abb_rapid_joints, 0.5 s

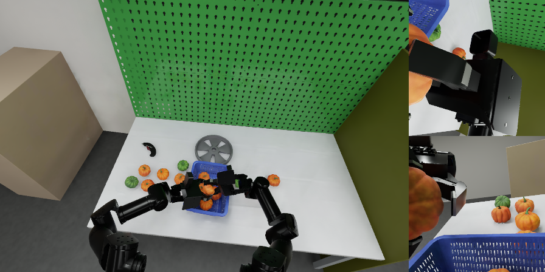R joints -41 -29 45 -67 -151 74 -31, 426 -19 234, -12 94 -33, -11 -35 -93, 76. L joints -33 46 -61 -110 63 13 -9, 429 -42 231, 33 -91 -25, -88 -39 25, 101. Camera -78 -29 1280, 64 4 -76, 10 -99 3
T_ROB_R: MoveAbsJ [-41.5,-29.4,45.4,-66.6,-150.7,74.1,-31.0], vmax, fine, tool0;
T_ROB_R: g_MoveTo 76.4;
T_ROB_L: MoveAbsJ [-33.0,45.6,-60.8,-109.7,63.2,13.5,-9.1], vmax, fine, tool0;
T_ROB_L: g_MoveTo 100.7;

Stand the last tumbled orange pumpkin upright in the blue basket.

T_ROB_R: MoveAbsJ [-40.4,-34.7,46.0,-75.9,-155.1,63.1,-39.0], vmax, fine, tool0;
T_ROB_R: g_MoveTo 36.9;
T_ROB_L: MoveAbsJ [-30.0,54.5,-58.5,-116.3,71.3,14.8,-3.1], vmax, fine, tool0;
T_ROB_L: g_MoveTo 100.4;
